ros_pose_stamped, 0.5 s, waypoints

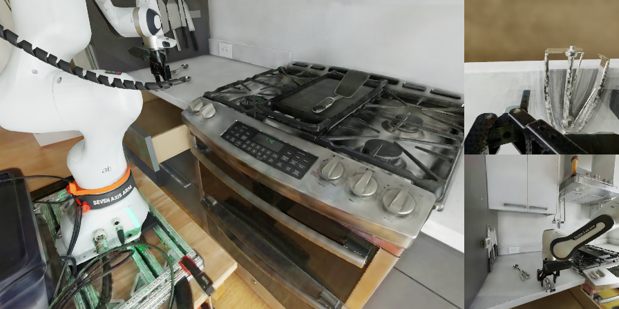R 429 488 10, -1 -1 -100, 2 100 -1, 83. Camera -56 -513 371, 55 60 -59, 73 -69 -2
pose: {position: {x: 0.4291, y: 0.4879, z: 0.0104}, orientation: {x: -0.011, y: -1.000, z: 0.003, w: 0.004}}
gripper: {position: 0.0831}

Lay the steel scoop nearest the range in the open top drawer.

pose: {position: {x: 0.4271, y: 0.4859, z: 0.0137}, orientation: {x: -0.005, y: -1.000, z: 0.002, w: 0.002}}
